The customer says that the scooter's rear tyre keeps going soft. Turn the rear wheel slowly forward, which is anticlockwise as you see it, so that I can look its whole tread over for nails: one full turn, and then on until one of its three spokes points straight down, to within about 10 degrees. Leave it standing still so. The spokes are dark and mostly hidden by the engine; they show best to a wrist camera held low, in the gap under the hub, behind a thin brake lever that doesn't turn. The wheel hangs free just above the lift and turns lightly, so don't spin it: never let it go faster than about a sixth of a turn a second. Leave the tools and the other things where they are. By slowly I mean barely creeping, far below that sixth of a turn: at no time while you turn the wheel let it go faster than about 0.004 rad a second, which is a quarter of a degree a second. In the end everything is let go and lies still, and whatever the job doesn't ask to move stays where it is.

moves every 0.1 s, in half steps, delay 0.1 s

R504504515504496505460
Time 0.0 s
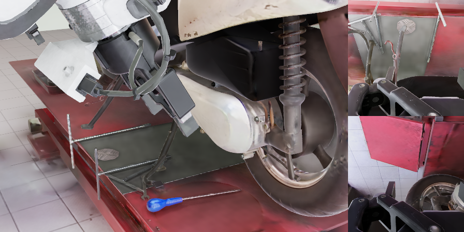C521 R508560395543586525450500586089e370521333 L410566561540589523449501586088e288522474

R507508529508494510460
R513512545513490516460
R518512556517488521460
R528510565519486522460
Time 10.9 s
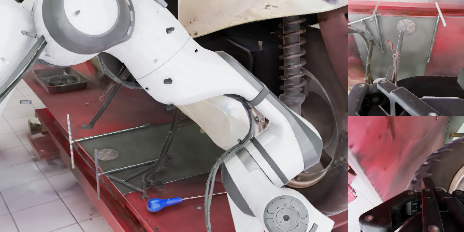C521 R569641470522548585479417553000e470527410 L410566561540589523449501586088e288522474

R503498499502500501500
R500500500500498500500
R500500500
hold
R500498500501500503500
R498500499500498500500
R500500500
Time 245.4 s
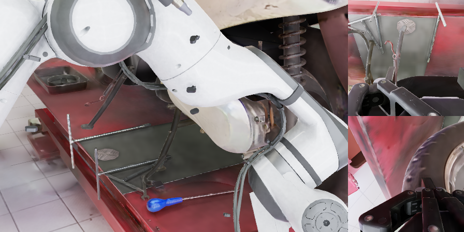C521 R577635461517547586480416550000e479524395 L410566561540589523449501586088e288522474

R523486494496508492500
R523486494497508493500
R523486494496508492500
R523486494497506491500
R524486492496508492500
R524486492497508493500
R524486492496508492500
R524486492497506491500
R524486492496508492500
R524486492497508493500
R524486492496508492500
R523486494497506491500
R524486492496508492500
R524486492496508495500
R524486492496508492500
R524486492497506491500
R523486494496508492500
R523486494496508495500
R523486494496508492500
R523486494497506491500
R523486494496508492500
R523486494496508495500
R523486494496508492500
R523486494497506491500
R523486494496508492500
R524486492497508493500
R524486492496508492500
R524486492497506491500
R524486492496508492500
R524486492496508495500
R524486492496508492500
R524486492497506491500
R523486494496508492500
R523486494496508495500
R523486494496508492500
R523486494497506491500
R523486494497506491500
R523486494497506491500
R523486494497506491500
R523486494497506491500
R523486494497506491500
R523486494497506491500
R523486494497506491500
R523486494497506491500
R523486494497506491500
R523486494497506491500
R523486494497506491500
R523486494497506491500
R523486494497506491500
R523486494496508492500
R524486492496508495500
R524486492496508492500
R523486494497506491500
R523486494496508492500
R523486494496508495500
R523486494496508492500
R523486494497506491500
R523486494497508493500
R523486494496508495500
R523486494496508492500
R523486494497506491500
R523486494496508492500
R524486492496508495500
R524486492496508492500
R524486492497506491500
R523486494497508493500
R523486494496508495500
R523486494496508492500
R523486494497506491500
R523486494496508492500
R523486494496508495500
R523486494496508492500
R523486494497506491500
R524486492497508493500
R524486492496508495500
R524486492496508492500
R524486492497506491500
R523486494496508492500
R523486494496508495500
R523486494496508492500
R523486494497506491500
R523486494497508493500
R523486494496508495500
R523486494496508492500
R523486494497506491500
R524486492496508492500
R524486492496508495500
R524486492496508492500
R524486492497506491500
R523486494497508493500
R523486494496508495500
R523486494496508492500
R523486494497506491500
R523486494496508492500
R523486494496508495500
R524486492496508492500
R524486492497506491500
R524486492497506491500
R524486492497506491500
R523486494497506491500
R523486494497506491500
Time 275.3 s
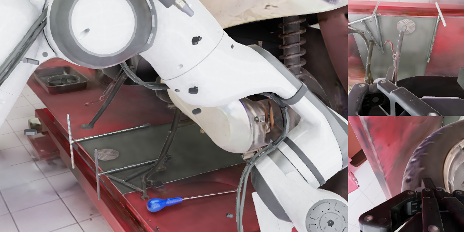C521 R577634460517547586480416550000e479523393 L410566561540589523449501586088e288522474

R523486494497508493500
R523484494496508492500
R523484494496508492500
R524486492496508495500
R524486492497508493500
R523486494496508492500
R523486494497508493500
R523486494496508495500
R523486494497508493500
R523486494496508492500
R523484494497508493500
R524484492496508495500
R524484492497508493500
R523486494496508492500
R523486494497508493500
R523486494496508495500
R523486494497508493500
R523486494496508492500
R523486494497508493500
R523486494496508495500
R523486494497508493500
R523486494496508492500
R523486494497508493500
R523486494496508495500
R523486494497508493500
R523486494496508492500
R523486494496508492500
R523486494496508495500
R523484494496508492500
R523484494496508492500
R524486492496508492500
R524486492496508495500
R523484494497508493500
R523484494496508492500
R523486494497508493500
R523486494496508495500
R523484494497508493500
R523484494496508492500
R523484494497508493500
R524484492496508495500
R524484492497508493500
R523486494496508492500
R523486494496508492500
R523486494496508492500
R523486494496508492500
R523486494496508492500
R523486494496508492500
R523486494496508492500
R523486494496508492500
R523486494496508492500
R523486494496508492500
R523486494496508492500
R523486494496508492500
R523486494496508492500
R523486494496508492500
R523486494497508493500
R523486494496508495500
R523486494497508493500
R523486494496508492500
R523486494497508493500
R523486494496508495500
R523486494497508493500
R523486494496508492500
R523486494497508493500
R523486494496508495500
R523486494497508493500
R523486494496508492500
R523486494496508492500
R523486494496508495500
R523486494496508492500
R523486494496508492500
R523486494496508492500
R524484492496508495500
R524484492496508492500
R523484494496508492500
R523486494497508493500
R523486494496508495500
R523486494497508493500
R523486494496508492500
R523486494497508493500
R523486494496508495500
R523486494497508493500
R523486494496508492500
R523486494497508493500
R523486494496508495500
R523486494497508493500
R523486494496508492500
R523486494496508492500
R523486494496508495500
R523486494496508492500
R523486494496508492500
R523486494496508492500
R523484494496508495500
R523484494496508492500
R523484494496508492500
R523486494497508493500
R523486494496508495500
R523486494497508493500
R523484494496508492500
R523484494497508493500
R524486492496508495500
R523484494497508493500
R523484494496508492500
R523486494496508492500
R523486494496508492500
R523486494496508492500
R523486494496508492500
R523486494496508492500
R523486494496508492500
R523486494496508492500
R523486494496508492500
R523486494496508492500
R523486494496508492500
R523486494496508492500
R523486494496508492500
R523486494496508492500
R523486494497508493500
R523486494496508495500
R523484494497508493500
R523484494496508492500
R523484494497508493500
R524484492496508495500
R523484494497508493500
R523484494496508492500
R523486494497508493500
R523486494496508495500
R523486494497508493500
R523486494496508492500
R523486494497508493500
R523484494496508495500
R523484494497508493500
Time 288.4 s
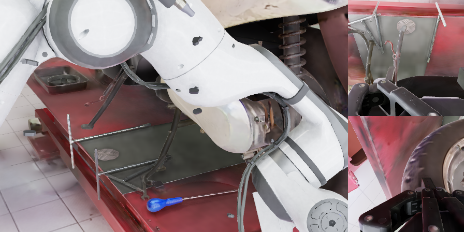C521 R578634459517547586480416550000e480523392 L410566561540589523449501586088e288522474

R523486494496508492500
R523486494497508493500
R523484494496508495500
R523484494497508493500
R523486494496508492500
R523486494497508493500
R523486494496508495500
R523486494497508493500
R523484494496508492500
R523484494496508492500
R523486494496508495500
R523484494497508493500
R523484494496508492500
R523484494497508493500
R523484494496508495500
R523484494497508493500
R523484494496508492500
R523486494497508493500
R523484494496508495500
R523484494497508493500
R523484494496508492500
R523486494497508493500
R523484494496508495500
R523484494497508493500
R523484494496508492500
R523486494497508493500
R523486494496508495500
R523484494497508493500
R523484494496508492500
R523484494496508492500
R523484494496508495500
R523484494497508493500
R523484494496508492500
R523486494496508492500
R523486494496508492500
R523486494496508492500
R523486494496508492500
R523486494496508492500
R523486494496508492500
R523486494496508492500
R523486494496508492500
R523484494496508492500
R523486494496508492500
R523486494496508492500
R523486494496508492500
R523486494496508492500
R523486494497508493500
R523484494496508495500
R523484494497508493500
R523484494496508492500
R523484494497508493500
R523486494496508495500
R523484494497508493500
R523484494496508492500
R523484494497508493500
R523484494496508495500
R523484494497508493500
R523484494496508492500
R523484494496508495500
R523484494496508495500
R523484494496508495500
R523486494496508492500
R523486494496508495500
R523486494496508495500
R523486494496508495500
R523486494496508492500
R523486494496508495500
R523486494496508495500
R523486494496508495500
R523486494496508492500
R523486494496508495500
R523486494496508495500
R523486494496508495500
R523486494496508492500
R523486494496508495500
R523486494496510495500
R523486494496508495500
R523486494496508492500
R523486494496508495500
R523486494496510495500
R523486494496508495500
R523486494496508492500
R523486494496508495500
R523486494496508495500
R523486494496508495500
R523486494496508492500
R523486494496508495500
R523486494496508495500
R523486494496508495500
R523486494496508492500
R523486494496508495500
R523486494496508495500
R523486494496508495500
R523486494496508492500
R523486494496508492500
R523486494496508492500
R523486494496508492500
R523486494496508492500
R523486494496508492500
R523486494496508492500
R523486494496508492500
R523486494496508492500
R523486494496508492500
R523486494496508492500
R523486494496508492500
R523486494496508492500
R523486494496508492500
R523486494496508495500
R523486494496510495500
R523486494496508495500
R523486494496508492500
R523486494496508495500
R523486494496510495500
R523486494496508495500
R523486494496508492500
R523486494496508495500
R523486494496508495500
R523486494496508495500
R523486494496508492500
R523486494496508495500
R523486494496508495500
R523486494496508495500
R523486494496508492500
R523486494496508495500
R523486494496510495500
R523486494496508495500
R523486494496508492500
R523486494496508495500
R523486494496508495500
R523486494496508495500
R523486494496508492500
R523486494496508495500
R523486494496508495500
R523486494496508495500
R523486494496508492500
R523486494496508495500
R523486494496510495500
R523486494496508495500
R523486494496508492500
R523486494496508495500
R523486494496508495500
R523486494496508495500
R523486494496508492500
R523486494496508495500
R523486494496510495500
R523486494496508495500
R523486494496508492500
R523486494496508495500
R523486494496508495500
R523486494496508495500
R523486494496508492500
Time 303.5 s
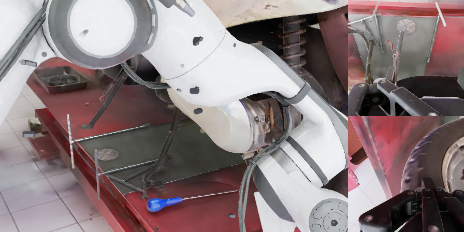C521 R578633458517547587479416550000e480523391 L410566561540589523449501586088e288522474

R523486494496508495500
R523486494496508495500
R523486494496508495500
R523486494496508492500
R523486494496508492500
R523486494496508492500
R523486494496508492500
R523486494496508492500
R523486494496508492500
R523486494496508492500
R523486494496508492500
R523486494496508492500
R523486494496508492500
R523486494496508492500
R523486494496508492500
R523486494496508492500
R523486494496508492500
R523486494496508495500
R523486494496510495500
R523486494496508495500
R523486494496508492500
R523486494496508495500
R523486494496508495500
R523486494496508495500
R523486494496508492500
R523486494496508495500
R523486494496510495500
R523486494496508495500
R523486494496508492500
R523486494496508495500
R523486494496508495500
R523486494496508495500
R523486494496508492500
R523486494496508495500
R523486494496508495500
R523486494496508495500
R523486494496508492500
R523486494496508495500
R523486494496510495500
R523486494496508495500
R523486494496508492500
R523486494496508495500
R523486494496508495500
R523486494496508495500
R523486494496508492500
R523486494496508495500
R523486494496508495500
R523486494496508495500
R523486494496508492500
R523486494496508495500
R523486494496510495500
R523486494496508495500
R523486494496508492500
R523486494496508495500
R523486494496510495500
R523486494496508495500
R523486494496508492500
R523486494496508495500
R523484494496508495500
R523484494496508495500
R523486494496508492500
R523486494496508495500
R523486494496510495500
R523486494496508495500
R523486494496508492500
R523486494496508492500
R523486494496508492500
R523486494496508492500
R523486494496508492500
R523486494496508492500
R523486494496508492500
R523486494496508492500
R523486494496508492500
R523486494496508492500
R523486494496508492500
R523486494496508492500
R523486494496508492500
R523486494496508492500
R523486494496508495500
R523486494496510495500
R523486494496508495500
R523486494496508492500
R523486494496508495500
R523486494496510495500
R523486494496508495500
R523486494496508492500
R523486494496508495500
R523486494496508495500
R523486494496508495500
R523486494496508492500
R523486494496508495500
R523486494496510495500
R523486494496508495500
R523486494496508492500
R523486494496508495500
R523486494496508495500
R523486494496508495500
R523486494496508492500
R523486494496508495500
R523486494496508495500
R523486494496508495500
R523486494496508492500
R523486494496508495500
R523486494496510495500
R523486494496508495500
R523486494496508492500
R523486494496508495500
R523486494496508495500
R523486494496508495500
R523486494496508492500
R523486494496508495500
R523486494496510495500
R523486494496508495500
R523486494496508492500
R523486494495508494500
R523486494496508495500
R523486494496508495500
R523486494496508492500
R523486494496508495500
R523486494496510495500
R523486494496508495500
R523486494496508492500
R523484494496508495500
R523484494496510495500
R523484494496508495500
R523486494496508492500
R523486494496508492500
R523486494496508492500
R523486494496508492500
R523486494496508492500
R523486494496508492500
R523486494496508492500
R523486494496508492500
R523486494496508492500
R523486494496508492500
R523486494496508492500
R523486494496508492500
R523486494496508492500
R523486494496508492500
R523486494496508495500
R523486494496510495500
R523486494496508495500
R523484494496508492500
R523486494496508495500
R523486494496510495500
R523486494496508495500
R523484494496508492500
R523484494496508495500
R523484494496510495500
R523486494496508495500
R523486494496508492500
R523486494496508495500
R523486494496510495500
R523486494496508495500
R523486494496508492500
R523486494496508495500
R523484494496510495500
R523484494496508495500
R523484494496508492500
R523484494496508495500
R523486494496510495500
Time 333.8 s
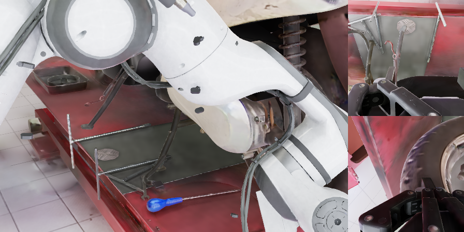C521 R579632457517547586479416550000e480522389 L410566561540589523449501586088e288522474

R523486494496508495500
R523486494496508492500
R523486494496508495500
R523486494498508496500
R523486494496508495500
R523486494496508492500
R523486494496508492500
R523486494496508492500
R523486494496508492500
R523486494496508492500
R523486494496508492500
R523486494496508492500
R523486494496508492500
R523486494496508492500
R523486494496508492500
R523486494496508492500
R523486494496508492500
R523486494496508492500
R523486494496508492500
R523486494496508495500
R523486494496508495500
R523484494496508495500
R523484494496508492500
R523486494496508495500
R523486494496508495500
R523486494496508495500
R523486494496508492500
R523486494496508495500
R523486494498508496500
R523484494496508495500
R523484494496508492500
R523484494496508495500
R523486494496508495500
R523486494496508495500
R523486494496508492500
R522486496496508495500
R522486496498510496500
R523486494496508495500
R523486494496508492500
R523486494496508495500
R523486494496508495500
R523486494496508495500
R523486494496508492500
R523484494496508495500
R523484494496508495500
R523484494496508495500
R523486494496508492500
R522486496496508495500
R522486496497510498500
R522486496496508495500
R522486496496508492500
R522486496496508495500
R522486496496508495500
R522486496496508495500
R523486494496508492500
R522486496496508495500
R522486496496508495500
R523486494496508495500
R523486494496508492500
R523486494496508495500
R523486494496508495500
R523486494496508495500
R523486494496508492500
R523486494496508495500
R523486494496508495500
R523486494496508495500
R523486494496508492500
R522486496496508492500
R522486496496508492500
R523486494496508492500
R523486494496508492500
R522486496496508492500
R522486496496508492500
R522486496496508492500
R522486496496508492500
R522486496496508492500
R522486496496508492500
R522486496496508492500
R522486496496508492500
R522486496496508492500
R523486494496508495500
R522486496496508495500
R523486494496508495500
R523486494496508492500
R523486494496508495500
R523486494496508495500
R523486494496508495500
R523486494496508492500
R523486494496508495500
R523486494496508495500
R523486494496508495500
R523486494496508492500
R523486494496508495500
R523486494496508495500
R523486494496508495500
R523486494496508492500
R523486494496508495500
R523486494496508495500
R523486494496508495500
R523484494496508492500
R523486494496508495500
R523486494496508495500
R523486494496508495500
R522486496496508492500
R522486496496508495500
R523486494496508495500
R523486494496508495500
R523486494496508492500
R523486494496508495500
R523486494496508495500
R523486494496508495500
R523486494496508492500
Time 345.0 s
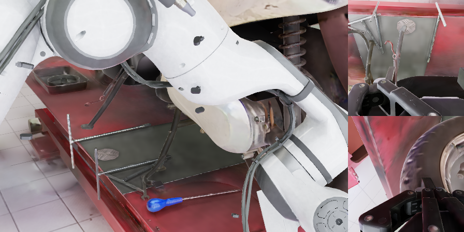C521 R579631457517547586479416550000e480522388 L410566561540589523449501586088e288522474

R523486494496508495500
R523486494496508495500
R523486494496508495500
R523486494496508492500
R523486494496508495500
R523486494496508495500
R523486494496508495500
R523486494496508492500
R523486494496508495500
R523484494496508495500
R523484494496508495500
R523486494496508492500
R522486496496508495500
R522486496496508495500
R522486496496508495500
R522486496496508492500
R522486496496508492500
R522486496496508492500
R522486496496508492500
R522486496496508492500
R522486496496508492500
R522486496496508492500
R522486496496508492500
R522486496496508492500
R522486496496508492500
R522486496496508492500
R522486496496508492500
R522486496496508492500
R522486496496508492500
R522486496496508495500
R522486496496508495500
R522486496496508495500
R522486496496508492500
R522486496496508495500
R522486496496508495500
R522486496496508495500
R522486496496508492500
R522486496496508495500
R522486496496508495500
R522486496496508495500
R523484494496508492500
R523484494496508495500
R523484494496508495500
R523486494496508495500
R522486496496508492500
R522486496496508495500
R522486496497508498500
R522486496496508495500
R522486496496508492500
R522486496496508495500
R522486496496508495500
R522486496496508495500
R522486496496508492500
R522486496496508495500
R522486496496508495500
R522486496496508495500
R522486496496508492500
R522486496496508495500
R522486496496508495500
R522486496496508495500
R522486496496508492500
R522486496496508495500
R523486494496508495500
R523486494496508495500
R522486496496508492500
R523484494496508495500
R523486494496508495500
R523486494496508495500
R522486496496508492500
R522486496496508495500
R522486496496508495500
R522486496496508495500
R522486496496508492500
R522486496496508495500
R522486496496508495500
R522484496496508495500
R522486496496508492500
R522486496496508492500
R522484496496508492500
R522486496496508492500
R522486496496508492500
R522486496496508492500
R522484496496508492500
R522486496496508492500
R522486496496508492500
R522484496496508492500
R522484496496508492500
R522486496496508492500
R522486496496508492500
R522484496497508493500
R522484496496508495500
R522486496498508496500
R523484494496508495500
R523484494496508492500
R523484494496508495500
R522486496498508496500
R522486496496508495500
R522486496496508492500
R522486496496508495500
R522486496498508496500
R522486496496508495500
R522484496496508492500
R522484496496508495500
R522484496498508496500
R523484494496508495500
R523484494496508492500
R523484494496508495500
R522486496498508496500
R522486496496508495500
R522484496496508492500
R522486496496508495500
R522486496498508496500
R522484496496508495500
R522484496496508492500
R522484496496508495500
R523484494498508496500
R522484496496508495500
R522484496496508492500
R522484496496508495500
R523484494498508496500
R523484494496508495500
R522484496496508492500
R522484496496508495500
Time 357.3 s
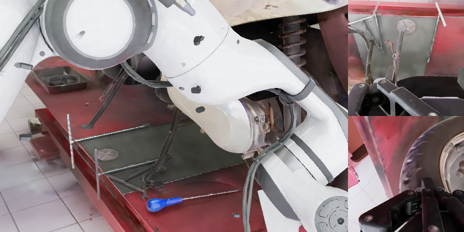C521 R579631456517547586479416550000e480521388 L410566561540589523449501586088e288522474

R522486496498508496500
R522484496496508495500
R522484496496508492500
R522484496496508495500
R522484496498508496500
R522484496496508495500
R522484496496508492500
R522484496496508495500
R522484496498508496500
R522484496496508495500
R523484494496508492500
R523484494496508495500
R522484496498508496500
R523484494496508495500
R522484496496508492500
R522484496496508492500
R522486496496508492500
R522484496496508492500
R522484496496508492500
R522486496496508492500
R522484496496508492500
R522484496496508492500
R522484496496508492500
R522486496496508492500
R522486496496508492500
R522484496496508492500
R522484496496508492500
R522486496496508492500
R522486496496508495500
R522486496498510496500
R522484496496508495500
R523484494496508492500
R522484496496508495500
R522484496498508496500
R522484496496508495500
R523484494496508492500
R523484494496508495500
R523484494498508496500
R522484496496508495500
R522484496497508493500
R522486496496508495500
R522486496498510496500
R522484496496508495500
R522484496497508493500
R522484496496508495500
R522484496498508496500
R522484496496508495500
R523484494496508492500
R523484494496508495500
R522484496498508496500
R522484496496508495500
R522484496497508493500
R522484496496508495500
R522484496498508496500
R522484496496508495500
R522484496496508492500
R522484496496508495500
R523484494498508496500
R523484494496508495500
R522484496496508492500
R522484496496508495500
R522484496498510496500
R522484496496508495500
R522484496496508492500
R522484496496508495500
R522484496498508496500
R522484496496508495500
R522484496496508492500
R523484494496508495500
R523484494498508496500
R523484494496508495500
R522484496496508492500
R522484496496508495500
R522486496498510496500
R522486496496508495500
R522484496496508492500
R522486496496508492500
R522486496496508492500
R522486496496508492500
R522486496496508492500
R522486496496508492500
R522486496496508492500
R522486496496508492500
R522486496496508492500
R522486496496508492500
R522486496496508492500
R522486496496508492500
R522486496496508492500
R522486496496508492500
R522486496496508495500
R522484496498508496500
R522484496496508495500
R522484496496508492500
R522484496496508495500
R522484496498508496500
R522484496496508495500
R523484494496508492500
R522484496496508495500
R522484496498508496500
R522484496496508495500
R523484494496508492500
R523484494496508495500
R523484494498508496500
R522484496496508495500
R522484496496508492500
R522484496496508495500
R522484496497508498500
R522484496496508495500
R522484496496508492500
R522486496496508495500
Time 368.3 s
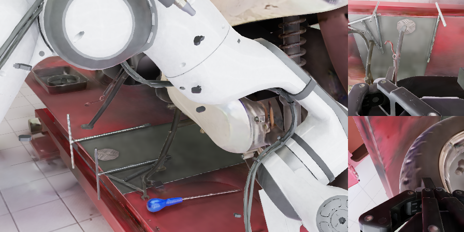C521 R580630456517547586479416550000e480521387 L410566561540589523449501586088e288522474

R522486496496508495500
R522486496496508495500
R522484496496508492500
R522484496496508495500
R522484496496508495500
R522484496496508495500
R522484496496508492500
R522484496496508495500
R522484496496508495500
R522484496496508495500
R522484496496508492500
R522484496496508495500
R522484496498508496500
R522484496496508495500
R522484496496508492500
R522484496496508495500
R522484496496508495500
R522484496496508495500
R522484496496508492500
R522484496496508495500
R522484496498508496500
R522484496496508495500
R522484496496508492500
R522484496496508495500
R522484496498508496500
R522484496496508495500
R522484496496508492500
R522484496496508492500
R522484496496508492500
R522484496496508492500
R522484496496508492500
R522484496496508492500
R522484496496508492500
R522484496496508492500
R522484496496508492500
R522484496496508492500
R522484496496508492500
R522484496496508492500
R522484496496508492500
R522484496496508492500
R522484496496508495500
R522484496498508496500
R522484496496508495500
R523484494496508492500
R522484496496508495500
R522484496498508496500
R523484494496508495500
R523484494496508492500
R522484496496508495500
R522484496498508496500
R522484496496508495500
R522484496496508492500
R522484496496508495500
R522484496498508496500
R523484494496508495500
R523484494496508492500
R523484494496508495500
R522484496498508496500
R522484496496508495500
R522484496496508492500
R522484496496508495500
R522484496498508496500
R522484496496508495500
R522484496496508492500
R522484496496508495500
R522484496498508496500
R522484496496508495500
R522484496496508492500
R522484496496508495500
R523484494498508496500
R523484494496508495500
R522484496496508492500
R522484496496508495500
R522484496498508496500
R522484496496508495500
R522484496496508492500
R522484496496508495500
R522484496498508496500
R522484496496508495500
R522484496496508492500
R522484496496508495500
R522484496498508496500
R522484496496508495500
R523484494496508492500
R523484494496508495500
R522484496498508496500
R523484494496508495500
R522484496496508492500
R522484496496508492500
R522484496496508492500
R522484496496508492500
R522484496496508492500
R522484496496508492500
R522484496496508492500
R522484496496508492500
R522484496496508492500
R522484496496508492500
R522484496496508492500
R522484496496508492500
R522484496496508492500
R522484496496508492500
R522484496496508495500
R522484496498508496500
R522484496496508495500
R522484496496508492500
R522484496496508495500
R522484496498508496500
R523484494496508495500
R523484494496508492500
R523484494496508495500
R522484496498508496500
R522484496496508495500
R522484496496508492500
R522484496496508495500
R522484496498508496500
R522484496496508495500
R522484496496508492500
R522484496496508495500
R522484496498508496500
R522484496496508495500
R522484496496508492500
R522484496496508495500
R523484494498508496500
R523484494496508495500
R522484496496508492500
R522484496496508495500
R522484496498508496500
R522484496496508495500
R522484496496508492500
R522484496496508495500
R522484496498508496500
R522484496496508495500
R522484496496508492500
R522484496496508495500
R522484496496508495500
R523484494496508495500
R523484494496508492500
R522484496496508495500
R522484496498510496500
R522484496496508495500
R522484496496508492500
R522484496496508495500
R522484496498508496500
R522484496496508495500
R522484496496508492500
R522484496496508495500
R522484496496508495500
R522484496496508495500
R522484496496508492500
R522484496496508492500
R522484496496508492500
R522484496496508492500
R522484496496508492500
R522484496496508492500
R522484496496508492500
R522484496496508492500
R522484496496508492500
R522484496496508492500
R522484496496508492500
R522484496496508492500
R522484496496508492500
R522484496496508492500
R522484496496508495500
R522484496498508496500
R522484496496508495500
R522484496496508492500
R522484496496508495500
R522484496498508496500
R523484494496508495500
R523484494496508492500
R523484494496508495500
R522484496498510496500
R522484496496508495500
R522484496496508492500
R522484496496508495500
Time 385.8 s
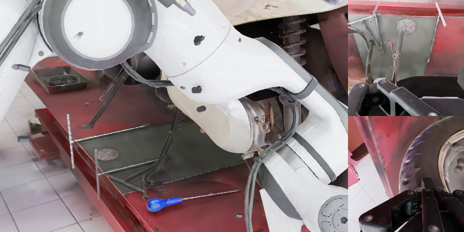C521 R580629455517547586479416550000e480521386 L410566561540589523449501586088e288522474

R522484496498508496500
R522484496496508495500
R522484496496508492500
R522484496496508495500
R522484496496508495500
R522484496496508495500
R522484496496508492500
R522484496496508495500
R522484496496508495500
R522484496496508495500
R522484496496508492500
R522484496496508495500
R522484496498510496500
R522484496496508495500
R522484496496508492500
R522484496496508495500
R522484496496508495500
R523484494496508495500
R523484494496508492500
R522484496496508495500
R522484496497510498500
R522484496496508495500
R522484496496508492500
R522484496496508495500
R522484496496508495500
R522484496496508495500
R522484496496506492500
R522484496496508495500
R522484496496508495500
R522484496496508495500
R522484496496508492500
R522484496496508495500
R522484496496508495500
R522484496496508495500
R522484496496508492500
R522484496496508492500
R522484496496508492500
R522484496496508492500
R522484496496508492500
R522484496496508492500
R522484496496508492500
R522484496496508492500
R522484496496508492500
R522484496496508492500
R522484496496508492500
R522484496496508492500
R522484496496508492500
R522484496496508492500
R522484496496508495500
R522484496498508496500
R522484496496508495500
R522484496496508492500
R522484496496508495500
R522484496498508496500
R522484496496508495500
R522484496496508492500
R522484496496508495500
R522484496498508496500
R522484496496508495500
R522484496496508492500
R522484496496508495500
R522484496498508496500
R522484496496508495500
R522484496496508492500
R522484496496508495500
R522484496498508496500
R522484496496508495500
R522484496496508492500
R522484496496508495500
R522484496496508495500
R522484496496508495500
R522484496496508492500
R522484496496508495500
R522484496498508496500
R522484496496508495500
R522484496496508492500
R522484496496508495500
R522484496496508495500
R522484496496508495500
R522484496496508492500
R522484496496508495500
R522484496498508496500
R522484496496508495500
R522484496496508492500
R522484496496508495500
R522484496496508495500
R522484496496508495500
R522484496496508492500
R522484496496508495500
R522484496498508496500
R522484496496508495500
R522484496496508492500
R522484496496508495500
R522484496496508495500
R522484496496508495500
R522484496496508492500
R522484496496508492500
R522484496496508492500
R522484496496508492500
R522484496496508492500
R522484496496508492500
R522484496496508492500
R522484496496508492500
R522484496496508492500
R522484496496508492500
R522484496496508492500
R522484496496508492500
R522484496496508492500
R522484496496508492500
R522484496496508495500
R522484496498508496500
R522484496496508495500
R523484494496508492500
R523484494496508495500
R522484496496508495500
R522484496496508495500
R522484496496508492500
R522484496496508495500
R522484496498508496500
R522484496496508495500
R522484496496508492500
R522484496496508495500
R522484496498508496500
R522484496496508495500
R522484496496508492500
R522484496496508495500
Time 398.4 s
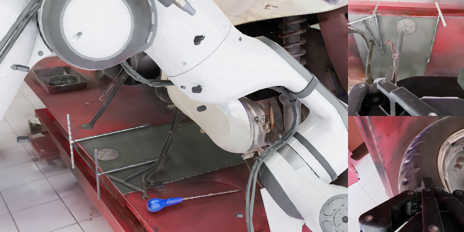C521 R580629455517547586479416550000e480521386 L410566561540589523449501586088e288522474

R522484496498508496500
R522484496496508495500
R522484496496508492500
R523484494496508495500
R523484494496508495500
R523484494496508495500
R522484496496508492500
R522484496496508495500
R522484496498508496500
R522484496496508495500
R522484496496508492500
R522484496496508495500
R522484496498508496500
R522484496496508495500
R522484496496508492500
R522484496496508495500
R522484496498508496500
R522484496496508495500
R522484496496508492500
R522484496496508495500
R522484496498508496500
R522484496496508495500
R522484496496508492500
R522484496496508495500
R522484496498508496500
R522484496496508495500
R522484496496508492500
R522484496496508495500
R522484496496508495500
R522484496496508495500
R522484496496508492500
R522484496496508492500
R522484496496508492500
R522484496496508492500
R522484496496508492500
R522484496496508492500
R522484496496508492500
R522484496496508492500
R522484496496508492500
R522484496496508492500
R522484496496508492500
R522484496496508492500
R522484496496508492500
R522484496496508492500
R522484496496508495500
R522484496498508496500
R522484496496508495500
R522482496496508492500
R522484496496508495500
R522484496498508496500
R522484496496508495500
R522484496496508492500
R522484496496508495500
R522484496498508496500
R522484496496508495500
R522482496496508492500
R523482494496508495500
R522484496498508496500
R522484496496508495500
R522484496497508493500
R522484496496508495500
R522484496498510496500
R522484496496508495500
R522484496496508492500
R522484496496508495500
R522484496498508496500
R522484496496508495500
R522484496496508492500
R522484496496508495500
R522484496498508496500
R522484496496508495500
R522484496496508492500
R522484496496508495500
R522484496498508496500
R522484496496508495500
R522482496496508492500
R522482496496508495500
R522484496498508496500
R522484496496508495500
R522484496497508493500
R522484496496508495500
R522484496498510496500
R522484496496508495500
R522484496496508492500
R522484496496508495500
R522484496498508496500
R522484496496508495500
R522482496496508492500
R522482496496508495500
R522484496498508496500
R522484496496508495500
R522484496497508493500
R522484496497508493500
R522484496497508493500
R522484496497508493500
R522484496497508493500
R522484496497508493500
R522484496497508493500
R522484496497508493500
R522484496497508493500
R522484496497508493500
R522484496497508493500
R522484496496508492500
R522484496496508492500
R522484496497508493500
R522484496496508495500
R522484496498508496500
R522484496496508495500
R522484496497508493500
R522484496496508495500
R522484496498508496500
R522484496496508495500
R522482496496508492500
R522482496496508495500
R522484496498508496500
R522484496496508495500
R522484496497508493500
R522484496496508495500
R522484496498510496500
R522484496496508495500
R522484496497508493500
R522484496496508495500
R522484496498508496500
R522482496496508495500
R522482496497508493500
R522484496496508495500
R522484496498508496500
R522484496496508495500
R522484496497508493500
R522484496496508495500
R522484496498508496500
R522482496496508495500
R522482496496508492500
R522484496496508495500
R522484496498510496500
R522484496496508495500
R522484496497508493500
R522484496496508495500
R522484496498508496500
R522484496496508495500
R522482496497508493500
R522484496496508495500
R522484496498508496500
R522482496496508495500
R522482496497508493500
R522482496496508495500
R522484496498508496500
R522484496496508495500
R522484496497508493500
R522484496496508495500
R522484496498508496500
R522484496496508495500
R522484496497508493500
R522484496497508493500
R522484496497508493500
R522484496497508493500
R522484496497508493500
R522484496496508492500
R522484496496508492500
R522484496496508492500
R522484496496508492500
R522484496497508493500
R522484496497508493500
R522484496496508492500
R522484496496508492500
R522484496496508492500
R522484496496508495500
R522482496498508496500
R522482496496508495500
R522482496496508492500
R522484496496508495500
R522484496498510496500
R522484496496508495500
R522484496497508493500
R522484496496508495500
R522484496498508496500
R522484496496508495500
R522484496497508493500
R522484496496508495500
R522484496498508496500
R522484496496508495500
R522484496497508493500
R522484496496508495500
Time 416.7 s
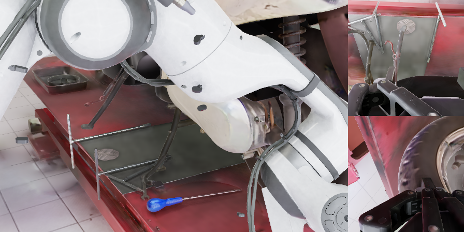C521 R581628454517547586479416550000e480520385 L410566561540589523449501586088e288522474

R522482496498508496500
R522482496496508495500
R522484496496508492500
R522484496496508495500
R522484496498508496500
R522484496496508495500
R522484496497508493500
R522484496496508495500
R522484496498508496500
R522484496496508495500
R522484496497508493500
R522484496496508495500
R522484496498508496500
R522484496496508495500
R522484496496508492500
R522484496496508495500
R522482496498508496500
R522482496496508495500
R522482496496508492500
R522484496496508495500
R522484496498508496500
R522484496496508495500
R522484496497508493500
R522484496496508495500
R522484496498508496500
R522484496496508495500
R522484496497508493500
R522484496496508495500
R522484496498508496500
R522484496496508495500
R522484496497508493500
R522484496496508492500
R522484496496508492500
R522484496496508492500
R522484496496508492500
R522484496496508492500
R522484496496508492500
R522484496496508492500
R522484496497508493500
R522484496497508493500
R522484496496508492500
R522484496496508492500
R522484496496508492500
R522484496496508492500
R522484496496508495500
R522484496498508496500
R522484496496508495500
R522484496496508492500
R522484496496508495500
R522482496498508496500
R522482496496508495500
R522482496496508492500
R522484496496508495500
R522484496498508496500
R522484496496508495500
R522484496497508493500
R522484496496508495500
R522484496498508496500
R522484496496508495500
R522484496497508493500
R522484496496508495500
R522484496498508496500
R522484496496508495500
R522484496497508493500
R522484496496508495500
R522482496498508496500
R522482496496508495500
R522484496496508492500
R522484496496508495500
R522484496498508496500
R522484496496508495500
R522484496497508493500
R522484496496508495500
R522484496498508496500
R522484496496508495500
R522484496496508492500
R522484496496508495500
R522484496498508496500
R522484496496508495500
R522484496496508492500
R522484496496508495500
R522484496498508496500
R522484496496508495500
R522482496496508492500
R522482496496508495500
R522482496498508496500
R522484496496508495500
R522484496497508493500
R522484496496508495500
R522484496498508496500
R522484496496508495500
R522484496497508493500
R522484496497508493500
R522484496497508493500
R522484496496508492500
R522484496496508492500
R522484496496508492500
R522484496496508492500
R522484496496508492500
R522484496496508492500
R522484496496508492500
R522484496496508492500
R522484496496508492500
R522484496496508492500
R522484496496508492500
R522484496496508495500
R522484496498508496500
R522484496496508495500
R522484496496508492500
R522484496496508495500
R522484496498508496500
R522484496496508495500
R522484496496508492500
R522484496496508495500
R522484496498508496500
R522482496496508495500
R522482496496508492500
R522484496496508495500
R522484496498508496500
R522484496496508495500
R522484496497508493500
R522484496496508495500
R522484496498508496500
R522484496496508495500
R522484496497508493500
R522484496496508495500
R522484496498508496500
R522482496496508495500
R522484496497508493500
R522484496496508495500
R522484496497508498500
R522484496496508495500
R522484496496508492500
R522484496496508495500
